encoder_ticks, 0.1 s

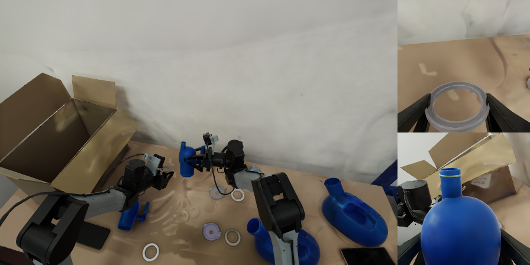R joints 17 128 78 54 -67 33, 459 -11 196, 11 99 2, 86 -9 -50, 66. L joints -21 109 54 26 14 -2, 456 91 99, 71 -53 -47, -52 -84 15, 56. Camera -42 -52 864, 69 0 -73, 0 -100 0
2237,3505,2935,2660,1287,2427,66,1809,3292,2666,2342,2203,2021,56

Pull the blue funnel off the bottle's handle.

2237,3505,2935,2660,1286,2427,25,1790,3319,2670,2349,2061,2038,15
